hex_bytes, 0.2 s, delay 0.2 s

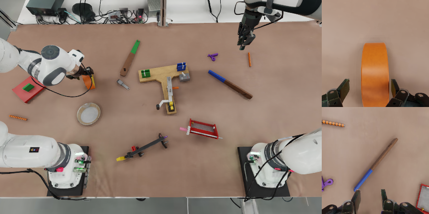R 402 657 583, 4 96 -28, 5 -28 -96, 35. L -489 870 533, -8 97 25, 95 0 30, 72. Camera 934, -1 94 35, 100 1 0

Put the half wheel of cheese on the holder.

8008008008008008009567FE80383A800800800264
